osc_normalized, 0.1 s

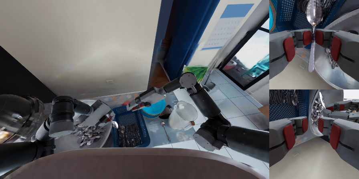R 396 34 324, -5 72 -69, -23 66 71, 35. L 346 183 251, 22 -19 -96, -62 73 -28, 11. Base. Head 0 50. Camera 78 0 933, 63 0 -77, 0 -100 0

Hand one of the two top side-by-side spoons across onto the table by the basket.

[0.000, 0.000, 0.000, 0.000, 0.000, 0.000, 0.35, 0.023, -0.017, 0.007, 0.006, -0.034, -0.088, 0.80, 0.000, 0.000, 0.000, 0.000, 0.000]
